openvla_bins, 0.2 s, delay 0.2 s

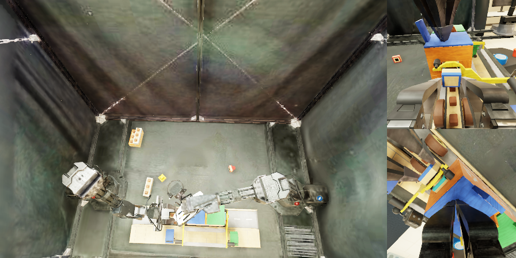R -9 365 1012, 0 43 90, 74 -61 29, 0. L -71 398 1060, 98 13 16, -6 92 -38, 30. Camera 1240, 0 -44 -90

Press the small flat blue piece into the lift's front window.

127 127 129 128 128 128 3 130 128 129 130 127 128 0
